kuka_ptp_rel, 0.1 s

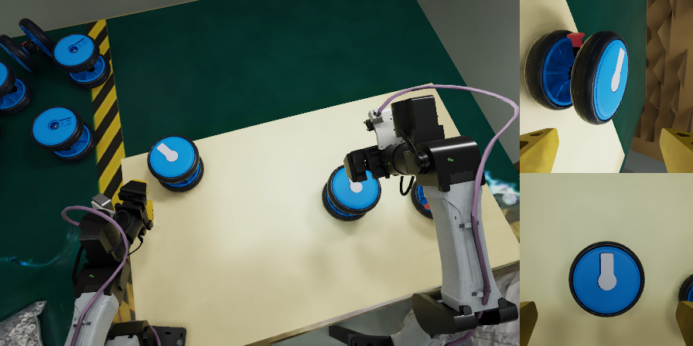R joints 13 111 132 -87 -1 -5, 407 -209 286, 38 11 -92, 31 -95 2, 93. L joints 8 59 30 2 15 -83, 338 315 171, 89 -13 -44, 44 -6 90, 67. Camera 109 26 956, 35 2 -93, 5 -100 0

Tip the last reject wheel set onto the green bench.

R: PTP_REL {A1 0.02, A2 -0.13, A3 -0.17, A4 0.08, A5 0.07, A6 -0.01}
R: GRIP(94.2)
L: PTP_REL {A1 -0.22, A2 -0.21, A3 -0.10, A4 -0.12, A5 -0.01, A6 -0.02}
L: GRIP(68.6)
